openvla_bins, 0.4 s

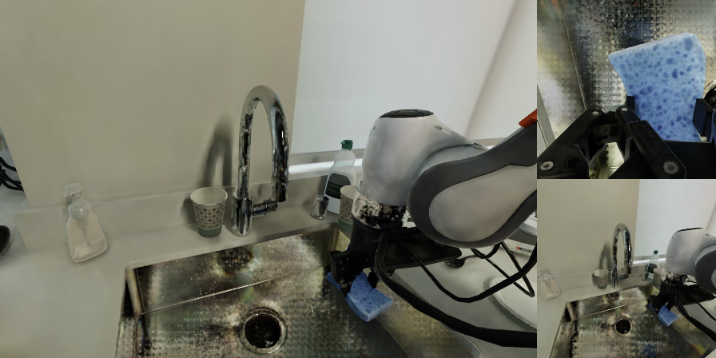R 177 216 514, -5 91 42, -97 4 -22, 52. Camera 416, 6 -91 -41

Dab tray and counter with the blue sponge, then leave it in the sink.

121 198 157 128 128 128 34
